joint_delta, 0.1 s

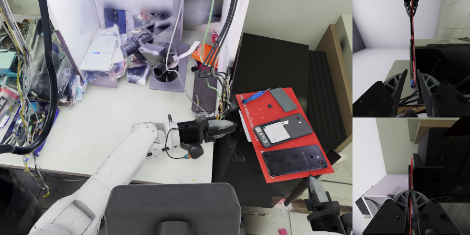R joints -48 -3 -39 -106 177 -21 87, 279 -377 130, 100 8 1, 1 -1 -100, 2. L joints 66 -83 -50 -63 82 -48 18, 432 -185 133, 16 -99 1, 0 -1 -100, 28. Camera -3 1 872, 53 -3 -85, -2 -100 2

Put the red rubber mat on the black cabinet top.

R090464926447502400472498 L590591492340438545439507
